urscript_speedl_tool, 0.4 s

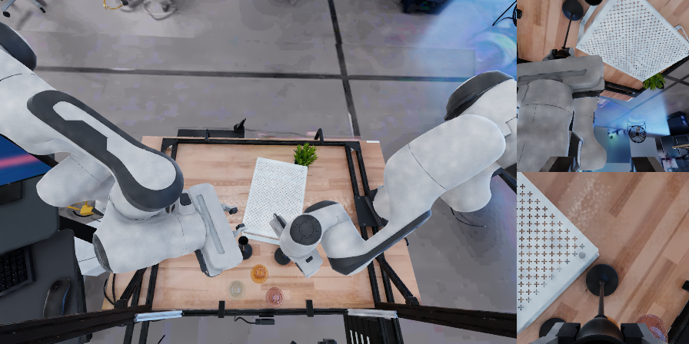R 137 828 124, 3 100 0, 55 -1 -84, 25. L -29 587 157, 76 54 36, -43 0 90, 34. Camera 1050, 4 90 44, 100 -4 0

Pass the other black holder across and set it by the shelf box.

speedl(in_tool([0.001, -0.002, 0.002, 0.00, 0.00, 0.00]), a=5) # right
rq_move(255) # right
speedl(in_tool([0.001, 0.002, -0.003, 0.00, 0.00, 0.00]), a=5) # left
rq_move(145) # left
